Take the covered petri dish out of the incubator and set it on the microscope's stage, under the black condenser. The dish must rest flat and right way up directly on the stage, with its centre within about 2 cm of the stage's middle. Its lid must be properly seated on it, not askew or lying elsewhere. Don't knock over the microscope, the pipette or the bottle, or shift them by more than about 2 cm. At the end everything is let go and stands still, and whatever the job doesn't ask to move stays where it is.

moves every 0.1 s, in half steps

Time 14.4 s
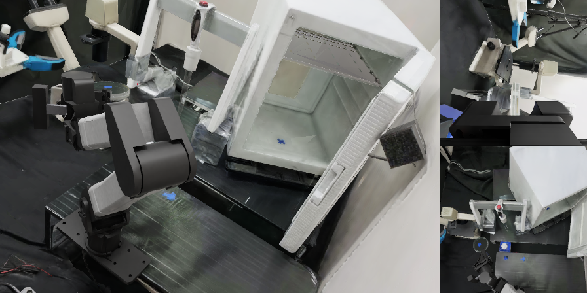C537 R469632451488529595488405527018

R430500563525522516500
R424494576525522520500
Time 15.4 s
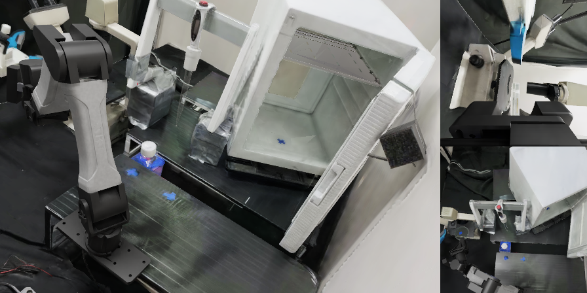C537 R446648484507521597499402521018

R514500503
R511498502
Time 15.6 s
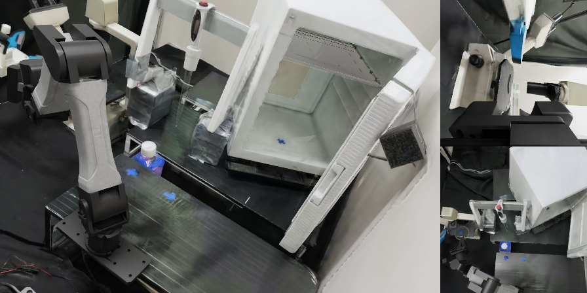C537 R446648484507521597499402521018

R511498502
R513498501
R511498502
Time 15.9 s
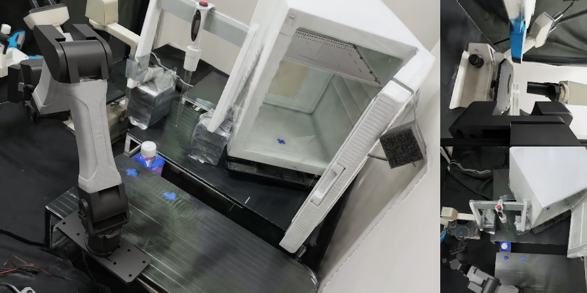C537 R447648484508521597500402521018

R509498501
R504498499
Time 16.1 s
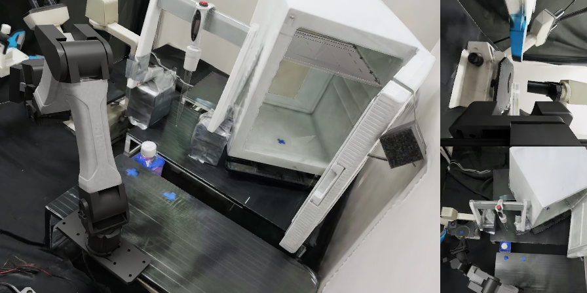C537 R448648484509522597500402522018

hold
R499496498
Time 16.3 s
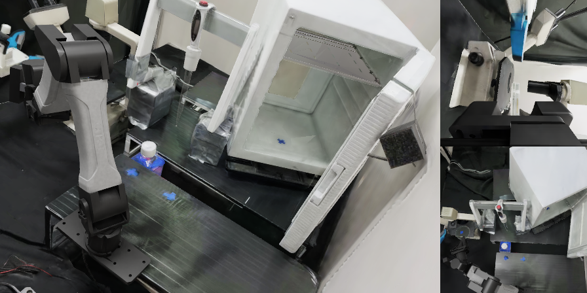C537 R448649484509522597499402522018

R500496500
R500494500
R500494500
R500494500
R500494500
R500494500
R500494500
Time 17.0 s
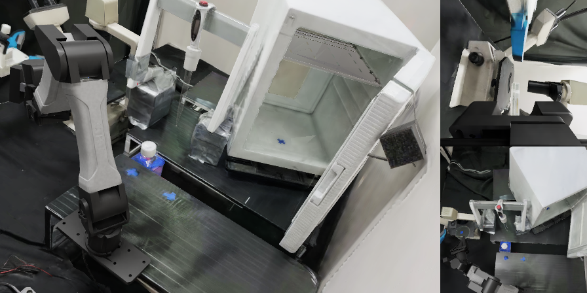C537 R448648484509522597499402522018

R500496500
hold
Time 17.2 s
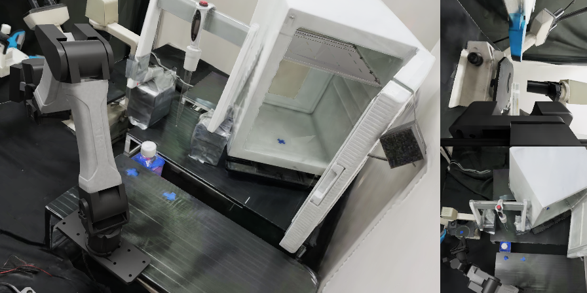C537 R448648484509522597500402522018

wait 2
R501502508
R503502518
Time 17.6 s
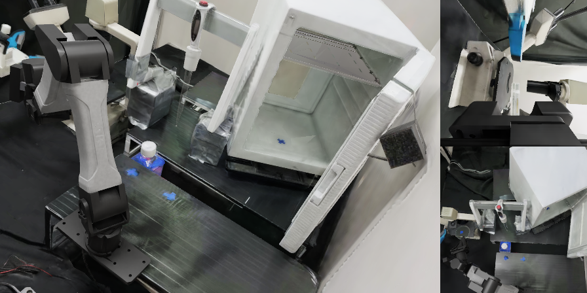C537 R448648484509522597500402522018

R504504537498500501500
R501506553496498501500
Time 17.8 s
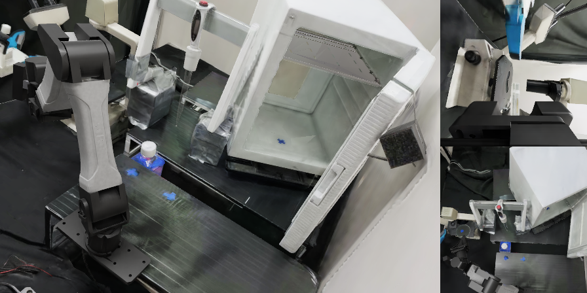C537 R450646487510521597501402521018

R497512570494498500500
R497532576489496498500
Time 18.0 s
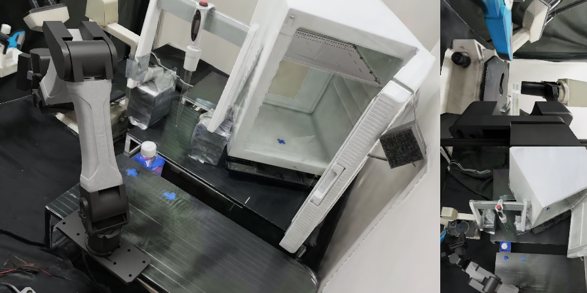C537 R450644493511519598503402519018

R497550570483494496500
R498560561481494495500
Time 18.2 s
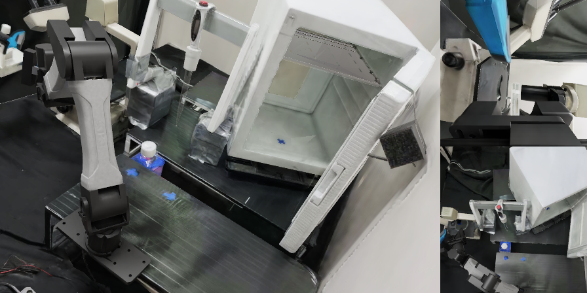C537 R451645498511521597503402521018

R493558543481494495500
R489552534483494496500
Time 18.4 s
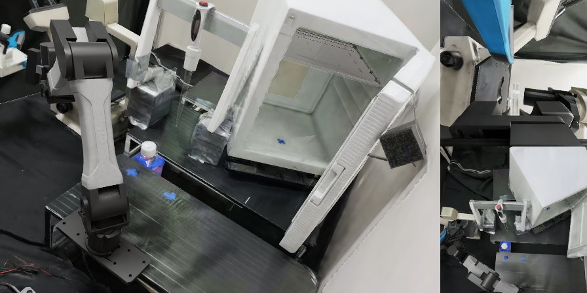C537 R451646502511524596503403524018

R488548520488494496500
R491548510490496497500
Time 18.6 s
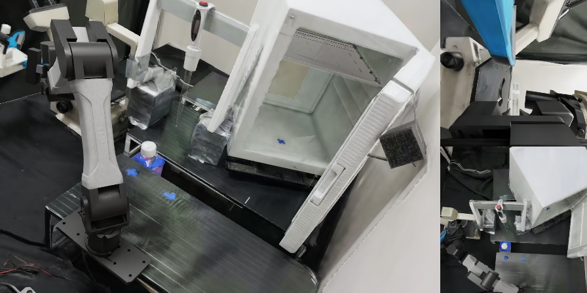C537 R451647503510525596502403525018

R493548505490496497500
R493546505493496498500
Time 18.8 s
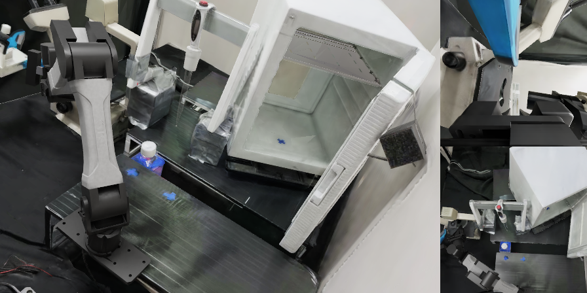C537 R451648503509526596502404526018

R493540505493498498500
R495538504495498498500
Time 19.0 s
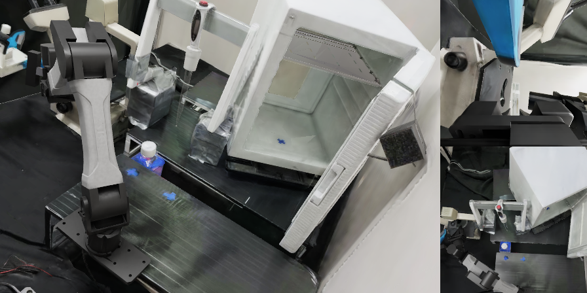C537 R451649503509527596502404527018

R496534506
R496532506
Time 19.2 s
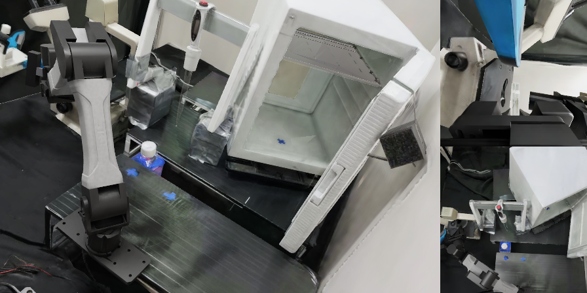C537 R451650503509527596501404527018

R496532506
R495526504
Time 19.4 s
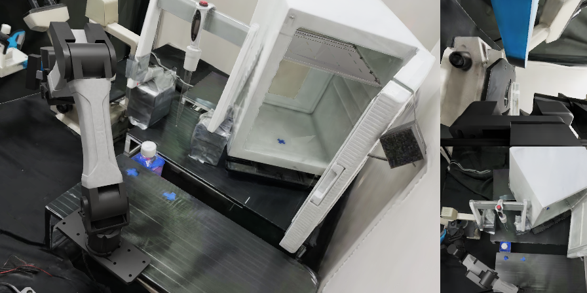C537 R451653503509529595500404529018

R495510504
R496496506
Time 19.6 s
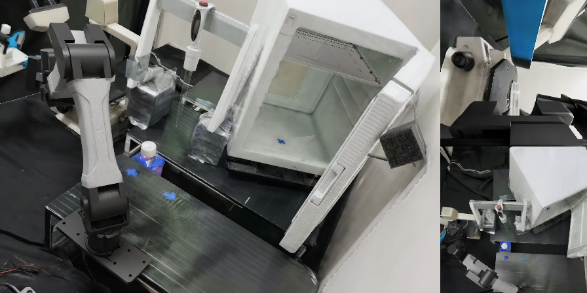C537 R450654503509529595500404529018

R497498503
hold
